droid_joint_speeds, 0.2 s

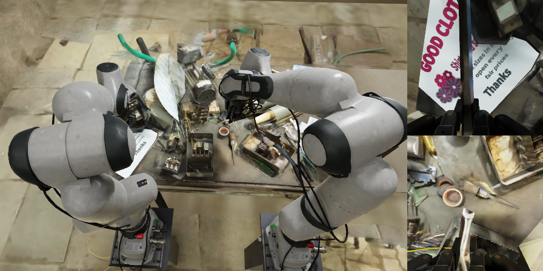R joints 23 1 1 -132 19 129 72, 433 -52 191, -14 21 -97, -87 -49 2, 17. L joints 31 -14 -18 -152 6 135 -3, 374 424 166, -9 13 -99, 20 -97 -14, 17. Camera -197 24 1115, 50 3 -86, 5 -100 -1

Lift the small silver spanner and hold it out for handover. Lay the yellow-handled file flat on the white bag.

[0.10, 0.07, 0.10, 0.04, 0.14, 0.18, 0.49, 1.00, 0.15, 0.26, 0.16, 0.20, 0.12, 0.04, 0.14, 1.00]
